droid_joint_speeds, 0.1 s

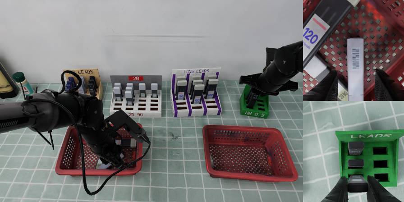R joints 3 110 -79 -14 37 27, 470 -299 107, 43 -12 -89, -24 -97 1, 17. L joints -25 103 -56 -7 40 28, 291 145 50, 9 -7 -99, -75 -66 -2, 32. Camera 18 26 553, 68 1 -73, 0 -100 -2

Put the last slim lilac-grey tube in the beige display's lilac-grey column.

[-0.01, -0.01, 0.01, 0.00, 0.00, -0.01, 1.00, -0.01, 0.14, 0.05, -0.04, -0.19, 0.03, 0.68]
